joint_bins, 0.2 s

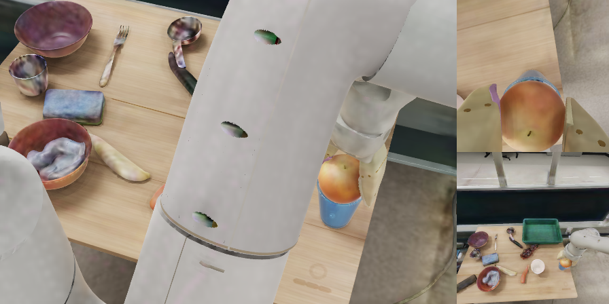R joints -15 36 28 100 -17 48 35, 463 -255 89, 1 0 -100, -25 -97 0, 86. Camera -198 -277 924, 61 20 -77, 32 -95 0

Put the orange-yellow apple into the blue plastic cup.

128 128 128 128 128 128 128 77
